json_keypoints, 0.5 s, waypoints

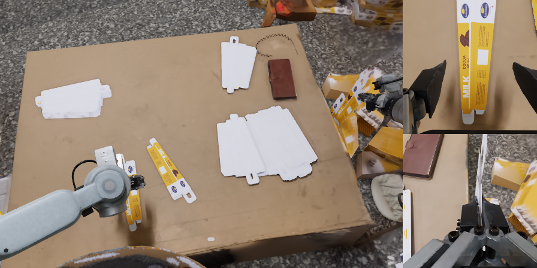R 591 -608 180, 71 3 -70, 4 -100 0, 3. L 451 133 89, 32 5 -95, 11 -99 -1, 69. Camera 103 -36 1051, 45 -7 -89, -16 -99 0
{"right": {"points": [505.6, -611.1, 264.9, 590.3, -596.5, 180.3, 591.1, -619.7, 180.4]}, "left": {"points": [413.1, 127.7, 203.0, 456.0, 88.8, 88.8, 446.6, 177.4, 89.9]}}

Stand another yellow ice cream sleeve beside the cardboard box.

{"right": {"points": [496.6, -610.6, 189.8, 581.1, -594.3, 105.6, 582.5, -614.3, 105.5]}, "left": {"points": [412.3, 129.3, 156.7, 455.9, 89.8, 42.9, 446.5, 178.8, 43.6]}}
